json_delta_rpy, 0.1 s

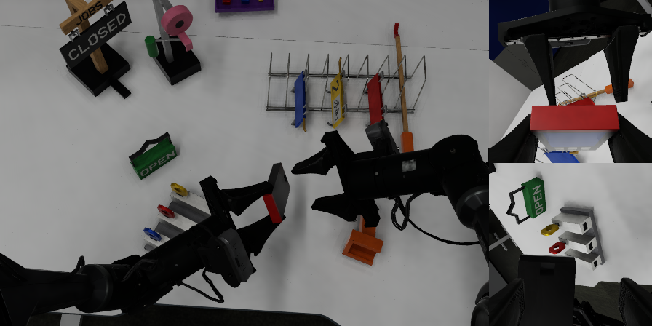R 305 -135 191, 9 76 -64, -53 -51 -68, 65. L 263 -72 214, 61 -79 -7, -58 -39 -71, 48. Camera 4 -54 954, 40 3 -92, 7 -100 0

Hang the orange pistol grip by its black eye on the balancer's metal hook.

{"right": {"position": {"x": -0.2, "y": -8.5, "z": -7.9}, "rotation": {"roll": -3.5, "pitch": -0.2, "yaw": 2.0}, "grip": 0.66}, "left": {"position": {"x": -2.4, "y": -1.5, "z": -0.5}, "rotation": {"roll": 0.3, "pitch": 0.0, "yaw": -0.5}, "grip": 0.05}}
